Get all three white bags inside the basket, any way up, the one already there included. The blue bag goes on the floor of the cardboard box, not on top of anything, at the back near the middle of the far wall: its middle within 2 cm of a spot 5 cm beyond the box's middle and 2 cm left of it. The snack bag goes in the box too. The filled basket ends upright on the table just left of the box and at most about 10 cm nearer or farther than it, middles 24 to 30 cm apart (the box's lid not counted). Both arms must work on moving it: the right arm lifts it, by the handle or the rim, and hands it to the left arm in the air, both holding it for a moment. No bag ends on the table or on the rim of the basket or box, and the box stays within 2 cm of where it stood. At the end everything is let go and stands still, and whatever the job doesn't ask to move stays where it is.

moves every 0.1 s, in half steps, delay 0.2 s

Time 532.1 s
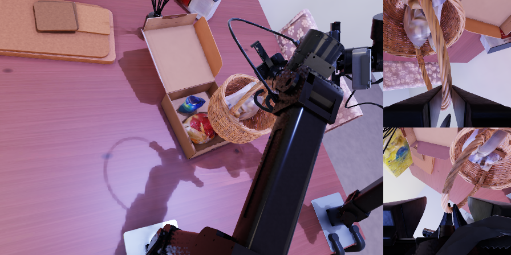C557 R600602353420560508534556424063 L583607346529566569424471559012

R520494492 L448506485496486497490
R518498491 L450506484496488497490
R522500490 L442508484496486497490
R529500490 L424508480498482498490
R520498492 L444508484498486500490
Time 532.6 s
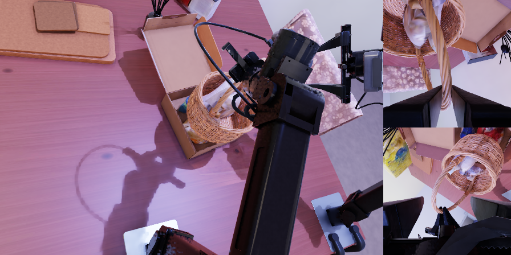C557 R606601352420560508534555424070 L567607342519566572416473547012

R518498491 L448506485496488499490
R520502490 L442506484496486497490
R526502491 L427506479496482497490
R518498491 L448506483498488500490
R516498493 L452508484496490497490
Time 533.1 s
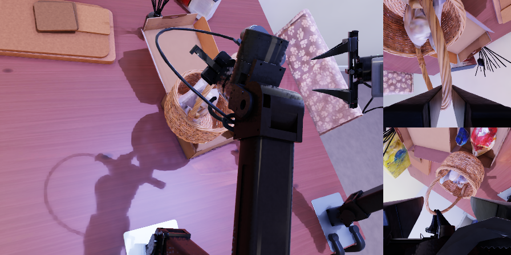C557 R612602351421560508534555424070 L551606339509566574410474534012

R518500491 L444508484497488495490
R522500490 L429508479497482495490
R516498491 L450508484498488498490
R512500490 L454508484496490497490
R514502491 L446508485497490493490
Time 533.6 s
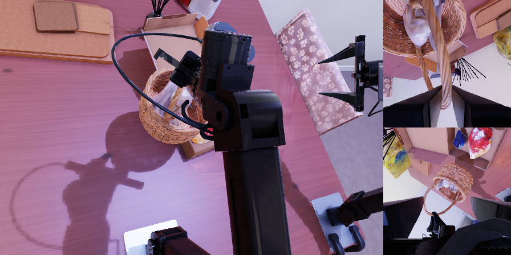C557 R617603350420560508534555424070 L535606335499566575405475521012

R516500491 L432510482497484495490
R510498492 L454506486498490498490
R509498494 L459516490499494496490
R510500492 L453530488499492494490
R512500492 L445536489499490496490
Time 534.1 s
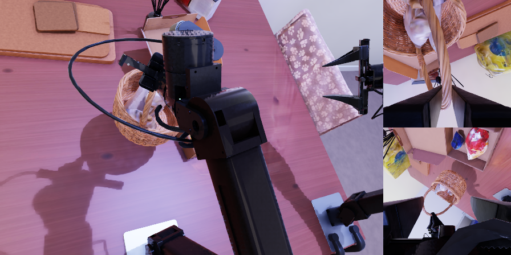C557 R620603349420560508534555424070 L521607331490567574403476509012

R510498492 L453548490498492498490
R509498494 L460556494501496496490
R507498493 L476548497
R504498493 L486544499
R502498492 L493540503505506497490
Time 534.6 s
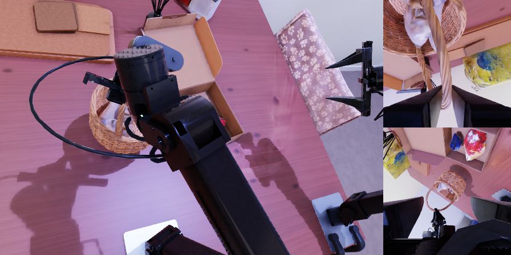C557 R622604348420560508534555424070 L509618328484568571403478500012

R503498495 L497542504503504496490
R503498495 L500534502
R501498494 L502526502503504496490
R499498494 L502520502503504496490
R499498494 L504518503503506496490
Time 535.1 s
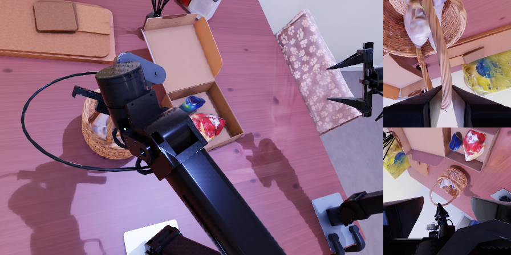C557 R623604348420560508534555424070 L506627328484568571403478499012

R499498494 L505518503503506496490
R501498496 L506518501503504496490
L506516501503504496490
L506516501501504494490
L507510504501506494490
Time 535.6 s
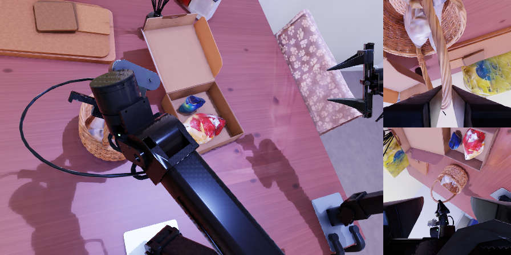C557 R623604348420559507535556425070 L504631327484568572403477499012

L509506504501506494490
L510506502501504496490
L510506502501504496490
L510506502501504496490
L510506502501504494490
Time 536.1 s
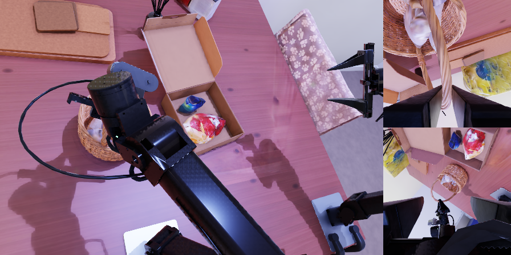C557 R623604347420559507535556425070 L504632328484567572403477500012

L510506500499504494490
L508506500
L504506499
L504504499
L504504499
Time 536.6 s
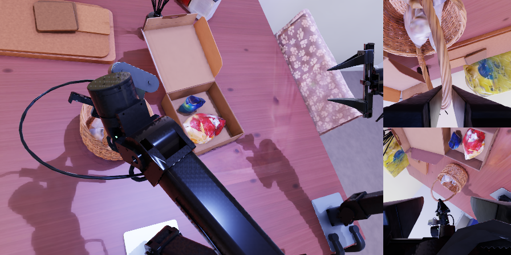C557 R623604347420559507535556425070 L505632328486567573402478501012

L504504499
L503504496
L503504496
L502504498
L502504498
L502504498
L502504498
L500504498
L500504498
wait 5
L500502498500500500540
L500502498500500500540
L496500499499498504534
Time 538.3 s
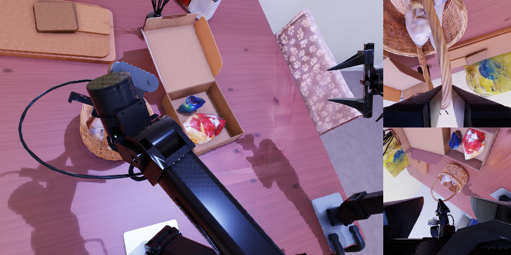C557 R623604347420559507535556425070 L505632328487567573402479502016

L490496500501496506514
L490496500501496506500
L492498500
L494498499
L498500500
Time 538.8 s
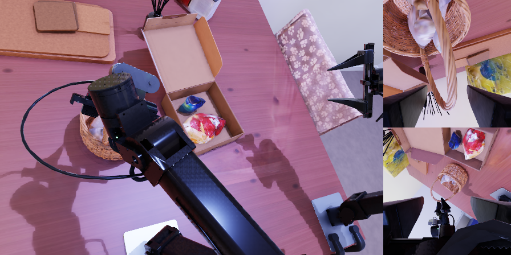C557 R623604347420559507535556425070 L506632328487567573402479502054

L502482482500500500509
L505466464500500500509
L512434451500502500512
L516414450500504500508
L516424462498504498505
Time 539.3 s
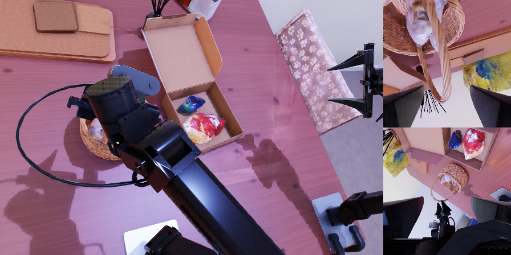C557 R623604347420559507535556425070 L505627324485567573402478499063

L515444475497504495500
L511476486497504495500
L509494494
L506502499
L506500501
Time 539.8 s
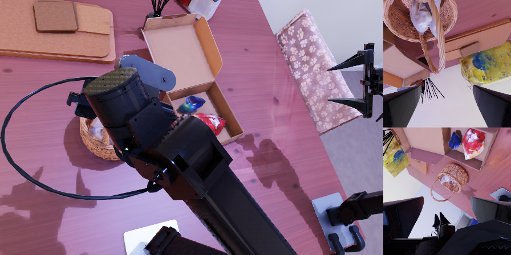C557 R623604347420559507535556425070 L506613317485567573402478500070

L506500501
L504500501
hold
hold
hold
hold
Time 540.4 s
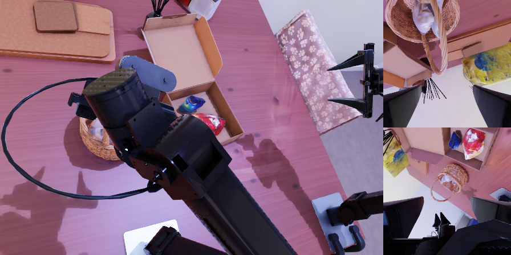C557 R623604347420559507535556425070 L507613317487567573402479501070

hold
hold
hold
hold
hold
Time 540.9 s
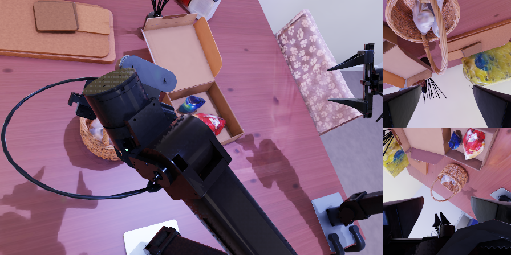C557 R623604347420559507535556425070 L507613317487567573402479501070

hold
hold
hold
hold
hold
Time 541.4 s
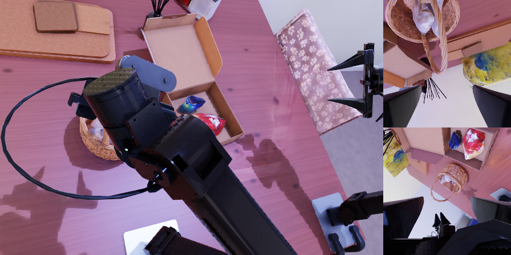C557 R623604347420559507535556425070 L507613317487567573402479501070

done
